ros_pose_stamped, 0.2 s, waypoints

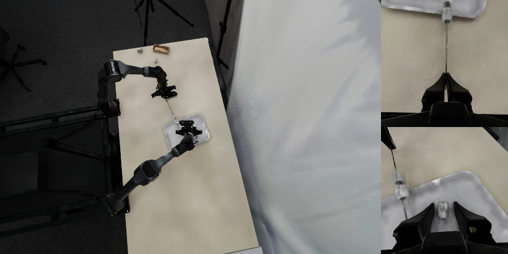R 483 75 21, 10 62 -78, 98 -18 -3, 43. L 368 291 46, 5 -31 -95, -97 -24 2, 2. Camera 432 -265 1200, 5 28 -96, 98 -18 0
right_pose: {position: {x: 0.4828, y: 0.0751, z: 0.0213}, orientation: {x: -0.728, y: -0.599, z: -0.249, w: 0.222}}
right_gripper: {position: 0.0432}
left_pose: {position: {x: 0.3675, y: 0.2908, z: 0.0464}, orientation: {x: 0.778, y: -0.608, z: 0.116, w: 0.106}}
left_gripper: {position: 0.0016}

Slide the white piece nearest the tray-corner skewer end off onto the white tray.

right_pose: {position: {x: 0.4824, y: 0.0751, z: 0.0312}, orientation: {x: -0.724, y: -0.603, z: -0.250, w: 0.220}}
right_gripper: {position: 0.0437}
left_gripper: {position: 0.0000}
